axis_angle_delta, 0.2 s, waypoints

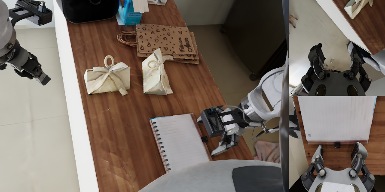R 329 -168 13, -6 50 -87, 99 13 1, 94. L 440 297 170, 31 -21 -93, -57 -82 0, 86. Camera -1 194 704, 55 -23 -80, -14 -97 19

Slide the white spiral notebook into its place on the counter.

right position: -0.3 0.6 0.0; rotation: -0.11 0.43 0.90 0.6; gripper: 9.4
left position: 0.0 0.0 0.0; gripper: 8.6
